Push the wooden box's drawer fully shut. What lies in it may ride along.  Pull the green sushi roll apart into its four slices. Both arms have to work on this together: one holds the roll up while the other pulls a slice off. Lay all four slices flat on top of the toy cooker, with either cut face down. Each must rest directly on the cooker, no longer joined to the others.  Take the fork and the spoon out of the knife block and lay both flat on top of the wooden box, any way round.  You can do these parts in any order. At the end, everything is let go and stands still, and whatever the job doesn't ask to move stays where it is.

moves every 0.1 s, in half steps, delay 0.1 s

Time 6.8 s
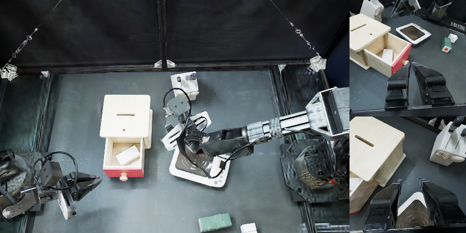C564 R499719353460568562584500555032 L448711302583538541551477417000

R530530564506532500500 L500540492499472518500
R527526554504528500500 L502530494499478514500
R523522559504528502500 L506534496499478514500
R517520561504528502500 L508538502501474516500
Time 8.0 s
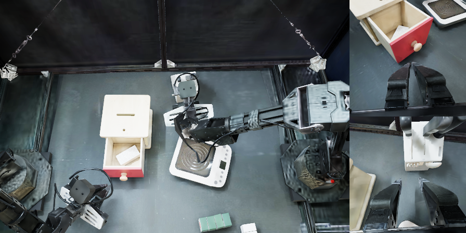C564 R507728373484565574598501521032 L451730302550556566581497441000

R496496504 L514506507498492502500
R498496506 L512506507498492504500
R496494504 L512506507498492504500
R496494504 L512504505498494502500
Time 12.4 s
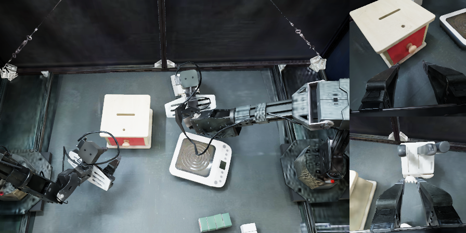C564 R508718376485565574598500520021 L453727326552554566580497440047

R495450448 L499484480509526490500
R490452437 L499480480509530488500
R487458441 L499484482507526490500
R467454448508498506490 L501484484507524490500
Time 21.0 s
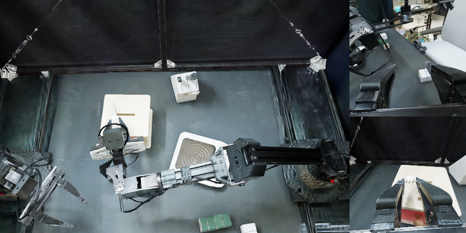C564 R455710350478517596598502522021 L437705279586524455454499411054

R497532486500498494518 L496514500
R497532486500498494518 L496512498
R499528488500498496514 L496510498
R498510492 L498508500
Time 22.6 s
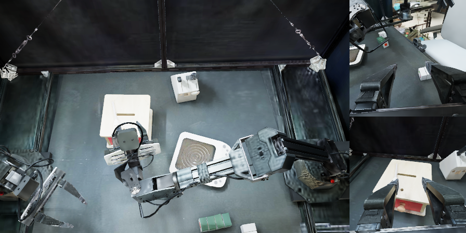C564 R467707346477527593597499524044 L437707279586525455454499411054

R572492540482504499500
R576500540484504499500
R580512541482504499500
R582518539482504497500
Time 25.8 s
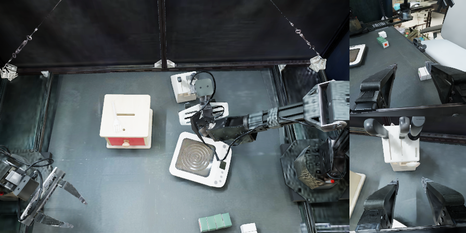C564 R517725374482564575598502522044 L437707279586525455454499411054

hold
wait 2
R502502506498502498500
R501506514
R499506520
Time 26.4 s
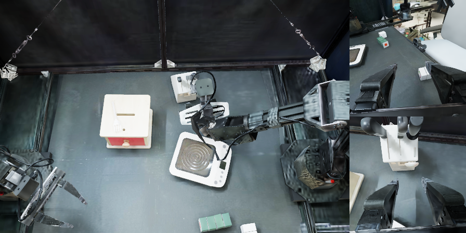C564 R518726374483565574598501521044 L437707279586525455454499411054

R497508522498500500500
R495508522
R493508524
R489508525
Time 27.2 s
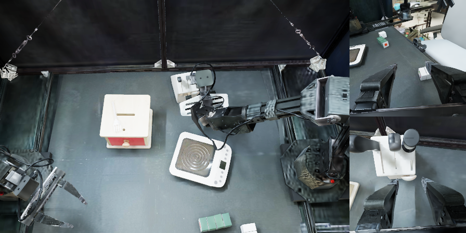C564 R518727382483566574598502521044 L437707279586525455454499411054

R489502509
R490504503
R492504504
R492504504
R492504504
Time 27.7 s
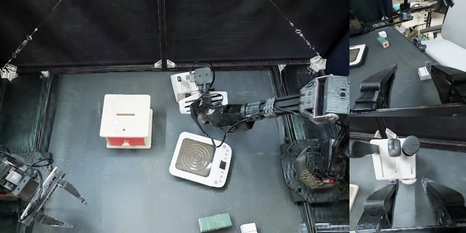C564 R518727384483566574598501521044 L437707279586525455454499411054

R494502502500500500460
R496500502500500500460
R498500500500500498469
R500500500500500500472
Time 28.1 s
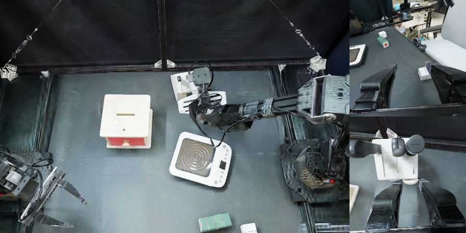C564 R517727384483566574598501521028 L437707279586525455454499411054

R502500500500500500472
R500500500500500500472
R503488490
R505474484
R506458472
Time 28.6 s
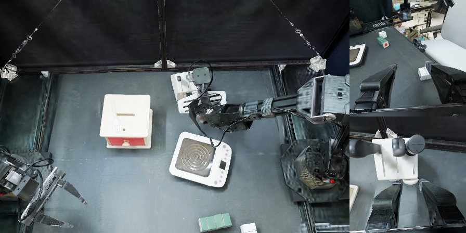C564 R517727384484566574598500521028 L437707279586525455454499411054

R504446464
R505434452
R505428444
R502428434
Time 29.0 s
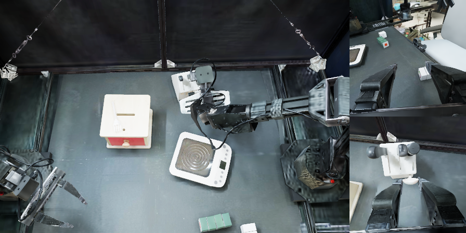C564 R519719379485566574598500520028 L437707279586525455454499411054

R498434430
R476448429504498504490
R456460429510498505490
R447470437512498505490
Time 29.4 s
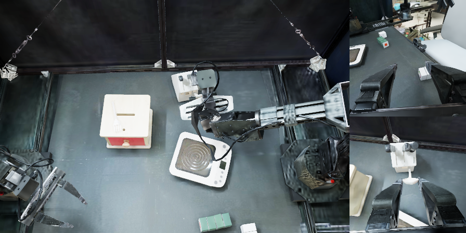C564 R517709369485564575598500520028 L437707279586525455454499411054

R437478446518496505490
R430478456524498505490
R424478462526498505490
R418480461526498505490
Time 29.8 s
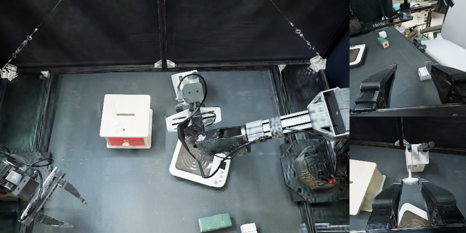C564 R507705361483555582598500520028 L437707279586525455454499411054

R418484465526498507490
R418482467528498508490
R416488467528496508490
R416492469526496507490
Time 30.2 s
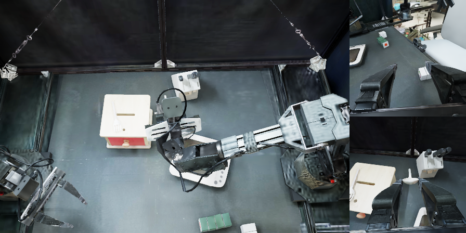C564 R493703357481541589598499521028 L437707279586525455454499411054

R419494471524498507490
R445492475516498507490
R455494477514498505490
R457494480514498505490
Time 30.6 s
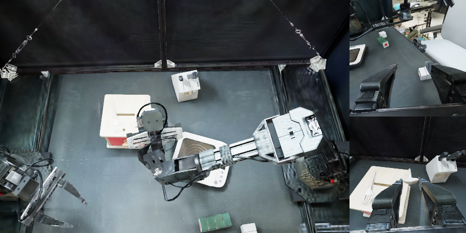C564 R481703355480530594598499521028 L437707279586525455454499411054

R459496480512498505490
R463496478510496505490
R469492480508496504490
R479490485506496502490
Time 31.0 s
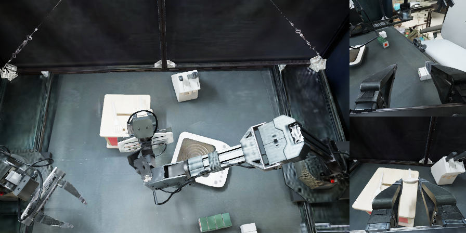C564 R475704353480523595598500520028 L437707279586525455454499411054

R483492485506496502490
R483492483506496502490
R481494483506498502490
R481494481506498502490
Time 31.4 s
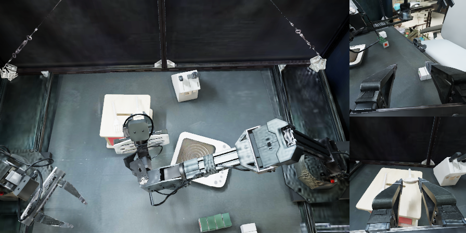C564 R472705353480520596598500521028 L437707279586525455454499411054

R481492481504496502490
R487490483
R491488483
R495486486
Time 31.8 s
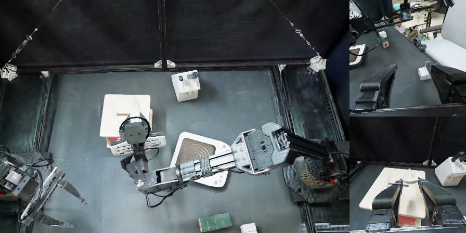C564 R470706353480519596598499521028 L437707279586525455454499411054

R495488484
R495488484
R495488484
R495486488
R498490494
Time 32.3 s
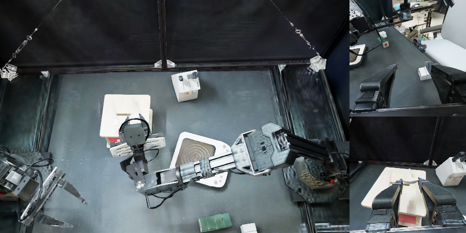C564 R469706351479518596598499522028 L437707279586525455454499411054

R500490498
R500494500
R500490502
R500494502
R502492502
R500492500
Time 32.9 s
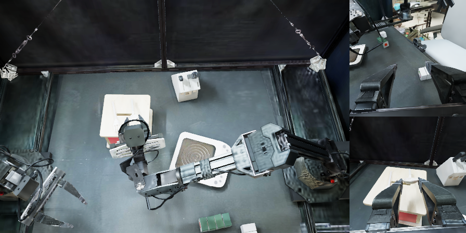C564 R469705351478518596597499523028 L437707279586525455454499411054

R500494502
hold
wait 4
R502516504
R500532500500502500490
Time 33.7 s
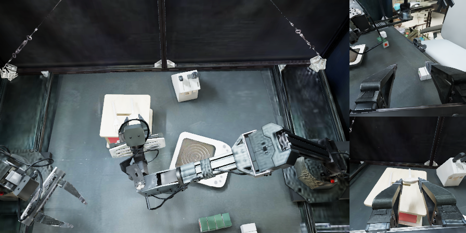C564 R469705351478518596597500523028 L437707279586525455454499411054

R500546502
R502556502
R500560502
R500562502
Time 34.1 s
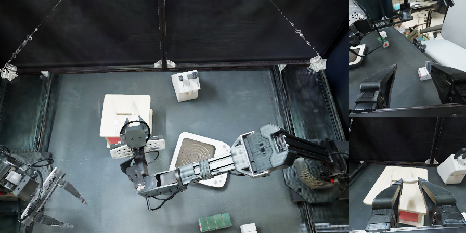C564 R469708351478518596598502522028 L437707279586525455454499411054

R502550504
R502536504
R504534502
R504534500
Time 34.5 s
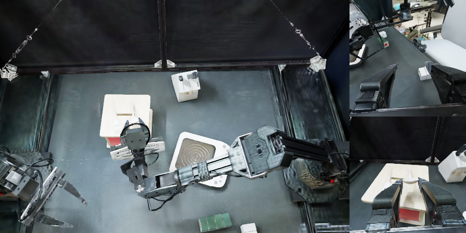C564 R469710351478518596598502522028 L437707279586525455454499411054

R504536502500502494514
R506528502500502494514
R504520500500502496512
R502504502
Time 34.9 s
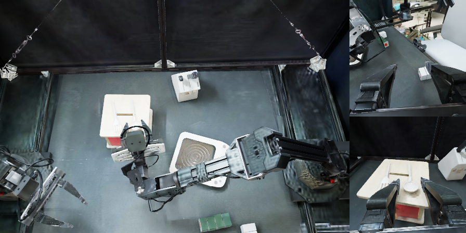C564 R469714350479518596598500522040 L437707279586525455454499411054

hold
hold
hold
R503486486
R506476470
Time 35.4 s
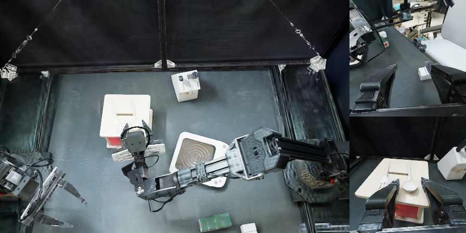C564 R469715351479518596598499521041 L437707279586525455454499411054

R511470451494494496521
R512464435491486489521
R516460423485478483512
R520464425481474477500
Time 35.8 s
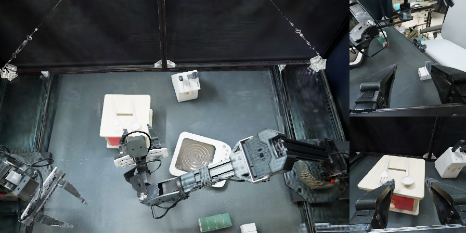C564 R472713344478522595597494524061 L437707279586525455454499411054

R526470427479472475500
R530474432479472475500
R534482434479472475500
R536486434479470473500
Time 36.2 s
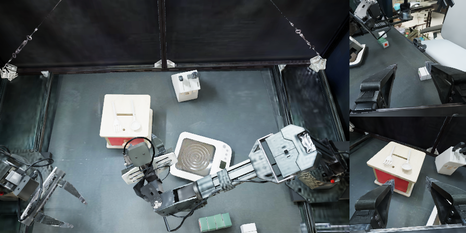C564 R477710333469537587590482540061 L437707279586525455454499411054

R538490438478472473500
R539494442478472473500
R541498444479472473500
R543500442479472475500
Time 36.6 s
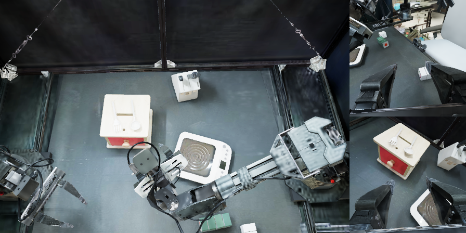C564 R484710324464554576578472556061 L437707279586525455454499411054

R547504443477472475500
R547506443478472473500
R549508447478472473500
R549512449478472473500
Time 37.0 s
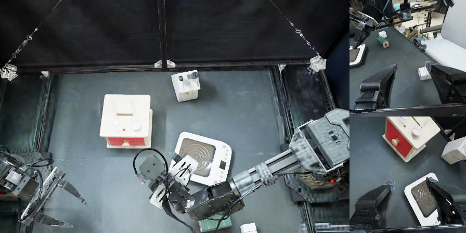C564 R492712315464569563562467571061 L437707279586525455454499411054

R551512449478472473500
R553516449478472473500
R553514449478472473500
R553518449478472473500
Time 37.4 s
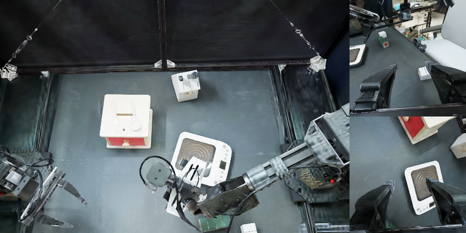C564 R501715308469582549544467584061 L437707279586525455454499411054

R555520449478472473500
R555518449478474473500
R557520449478472473500
R557520449478472473500
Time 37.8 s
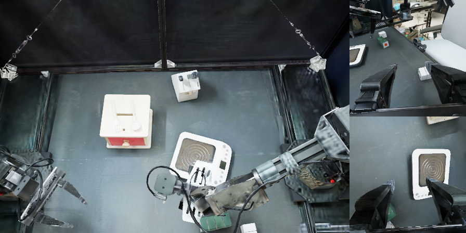C564 R511719302478592534524471593061 L437707279586525455454499411054

R555518451478474473500
R555518451478474473500
R555518449478474471500
R553518451478474473500
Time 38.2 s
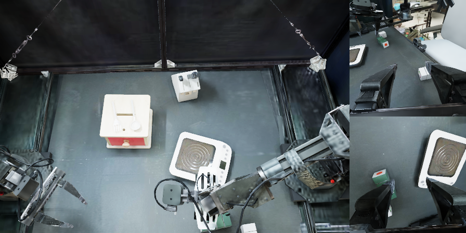C564 R521722295491598520504480598061 L437707279586525455454499411054

R536512464483484481500
R530508468487486485500
R530508470487486485500
R530508468487484485500
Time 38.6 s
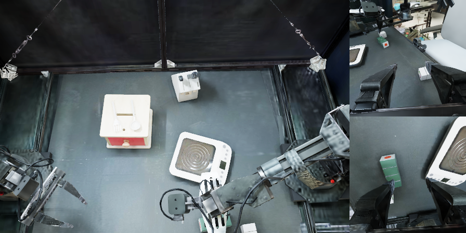C564 R527724290502599511492489599061 L437707279586525455454499411054

R526508473489488485500
R522508473491488487500
R517510477493490490500
R515510477492490492500
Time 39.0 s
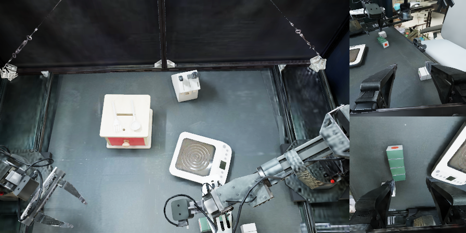C564 R531724287508599506485495599061 L437707279586525455454499411054

R515510477492492492500
R515512477493490490500
R513512481494492492500
R509508482496494496500
